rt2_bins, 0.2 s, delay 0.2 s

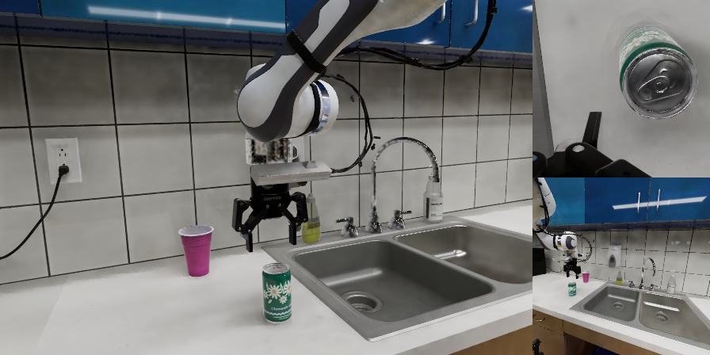R 549 212 143, 2 0 -100, 3 100 0, 88. Camera -49 462 373, 92 -37 -14, -38 -92 -4

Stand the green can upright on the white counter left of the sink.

0 128 128 126 128 129 129 0
